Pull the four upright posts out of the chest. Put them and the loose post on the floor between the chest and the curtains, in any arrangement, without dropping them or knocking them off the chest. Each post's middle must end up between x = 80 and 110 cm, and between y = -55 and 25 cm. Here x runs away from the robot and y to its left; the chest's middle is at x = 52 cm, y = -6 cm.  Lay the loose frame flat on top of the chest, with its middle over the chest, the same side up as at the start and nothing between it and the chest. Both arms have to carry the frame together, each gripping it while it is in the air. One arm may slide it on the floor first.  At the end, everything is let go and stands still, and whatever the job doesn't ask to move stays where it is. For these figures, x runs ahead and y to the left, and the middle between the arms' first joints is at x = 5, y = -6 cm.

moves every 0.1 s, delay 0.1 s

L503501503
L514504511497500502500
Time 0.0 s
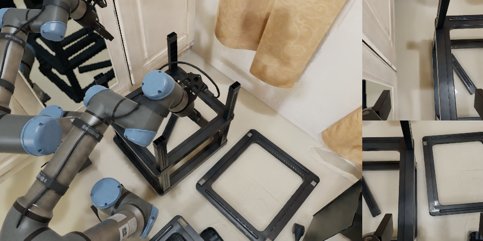C556 R514707392536588530565499424088 L424707497537587531564500423088

L530510522494500503500
L549518530492500505500
L564527532493499506500
L577535527494499507500
L581538519496499507500
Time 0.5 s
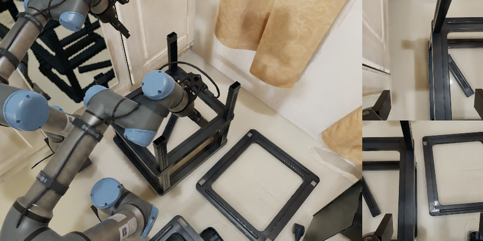C556 R514707392536588530565499424088 L445716509530593523565498424088

L572535510498500506500
L550525504499500504500
L523512501
L506503500
hold
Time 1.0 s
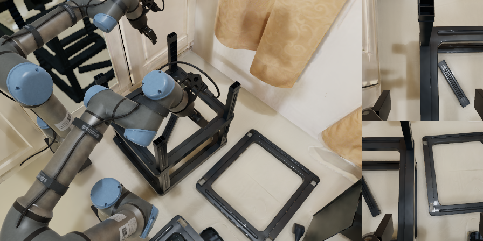C556 R514707392536588530565499424088 L465726511525595521565500424088

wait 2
L506503505
L520512519498500502500
L538525537496500504500
L552539549495500506500
L556549550495500506500
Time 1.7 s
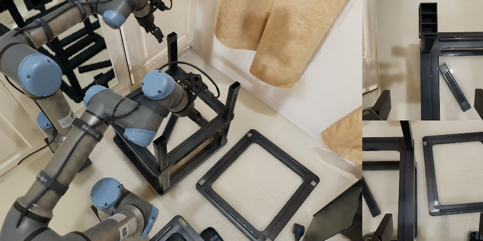C556 R514707392536588530565499424088 L476733522521596518565500424088

L551551542496500506500
L535538528497500504500
L517520512
L505506503
hold
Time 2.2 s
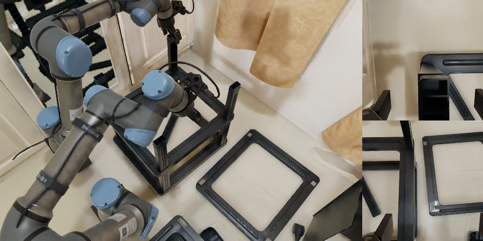C556 R514707392536588530565499424088 L490747533516598514565500424088

hold
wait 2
L500500501500500500460
L499500501500500500460
L499500501500500500460
L499500500500500500460
